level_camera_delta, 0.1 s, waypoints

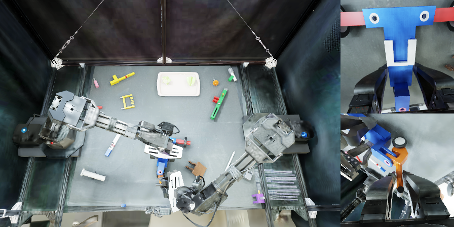R -24 891 108, -51 72 47, 5 57 -82, 11. L -17 945 214, 0 100 2, 99 0 -15, 44. Camera 974, 1 91 42, 100 -2 0

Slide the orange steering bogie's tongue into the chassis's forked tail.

R500506498501498500489 L501504501501500500456
